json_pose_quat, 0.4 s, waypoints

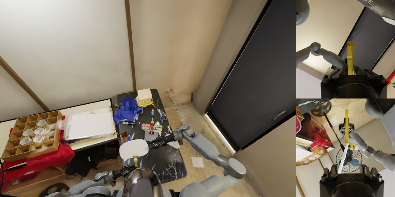R 348 -45 410, -29 93 -22, -87 -15 47, 56. L 244 70 253, 28 -94 20, 86 16 -48, 14. Camera -47 -12 1398, 66 -1 -75, -1 -100 1
{"right": {"position": [0.348, -0.045, 0.410], "rotation": [0.234, -0.490, 0.606, 0.580], "gripper": 0.056}, "left": {"position": [0.244, 0.070, 0.253], "rotation": [0.486, 0.238, 0.587, -0.603], "gripper": 0.014}}

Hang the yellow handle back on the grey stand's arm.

{"right": {"position": [0.388, -0.066, 0.450], "rotation": [0.288, -0.474, 0.631, 0.543], "gripper": 0.046}, "left": {"position": [0.254, 0.075, 0.257], "rotation": [0.501, 0.226, 0.589, -0.592], "gripper": 0.000}}
